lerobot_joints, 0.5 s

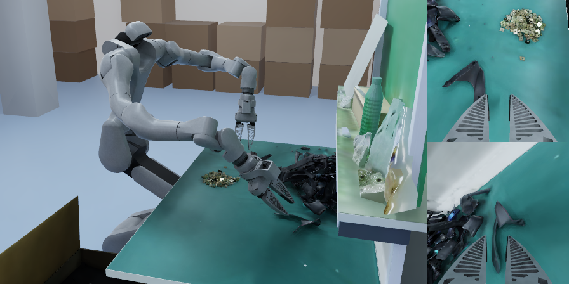R joints -27 -44 -21 -60 94 -61 -20, 722 -329 67, 59 31 -75, -21 -84 -51, 41. L joints 36 75 40 -128 -21 58 -65, 414 199 58, 5 -36 -93, -97 -25 5, 43. Camera 964 -1733 812, -32 88 -34, 94 34 0
{"right_j1.pos": -26.6, "right_j2.pos": -43.5, "right_j3.pos": -21.3, "right_j4.pos": -59.6, "right_j5.pos": 93.9, "right_j6.pos": -61.5, "right_j7.pos": -19.9, "right_grip.pos": 35, "left_j1.pos": 36.0, "left_j2.pos": 74.5, "left_j3.pos": 39.9, "left_j4.pos": -127.6, "left_j5.pos": -21.3, "left_j6.pos": 58.0, "left_j7.pos": -64.6, "left_grip.pos": 36}

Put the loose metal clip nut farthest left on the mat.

{"right_j1.pos": -26.6, "right_j2.pos": -43.5, "right_j3.pos": -21.3, "right_j4.pos": -59.6, "right_j5.pos": 93.9, "right_j6.pos": -61.5, "right_j7.pos": -19.9, "right_grip.pos": 35, "left_j1.pos": -0.9, "left_j2.pos": 61.3, "left_j3.pos": 77.0, "left_j4.pos": -133.1, "left_j5.pos": -34.1, "left_j6.pos": 79.5, "left_j7.pos": -48.5, "left_grip.pos": 38}
